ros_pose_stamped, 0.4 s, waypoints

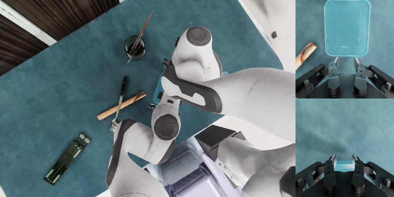R 448 -217 53, -8 13 -99, -78 -63 -1, 40. L 340 -85 51, 9 -12 -99, -78 -62 0, 40. Camera 384 -35 900, 4 -2 -100, -54 -84 0
right_pose: {position: {x: 0.4478, y: -0.2168, z: 0.0530}, orientation: {x: -0.900, y: 0.430, z: 0.065, w: 0.039}}
right_gripper: {position: 0.0402}
left_pose: {position: {x: 0.3400, y: -0.0853, z: 0.0505}, orientation: {x: 0.899, y: -0.432, z: 0.067, w: 0.034}}
left_gripper: {position: 0.0395}

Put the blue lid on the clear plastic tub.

right_pose: {position: {x: 0.4359, y: -0.2114, z: 0.0639}, orientation: {x: -0.897, y: 0.433, z: 0.077, w: 0.035}}
right_gripper: {position: 0.0403}
left_pose: {position: {x: 0.3417, y: -0.0918, z: 0.0634}, orientation: {x: 0.895, y: -0.438, z: 0.071, w: 0.037}}
left_gripper: {position: 0.0396}
